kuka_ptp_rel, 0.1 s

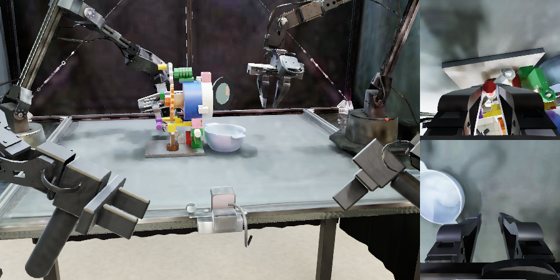R joints -15 -15 37 3 61 -109, 64 -194 133, -1 12 -99, 5 -99 -12, 23. L joints 38 31 3 -39 83 -33, 121 91 50, -71 -12 -70, -1 -98 18, 11. Camera -1022 106 369, 95 -11 -30, -12 -99 0

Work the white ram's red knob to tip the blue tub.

R: GRIP(23.7)
L: PTP_REL {A1 -0.01, A2 0.00, A3 0.00, A4 0.02, A5 0.05, A6 0.02}
L: GRIP(0.0)
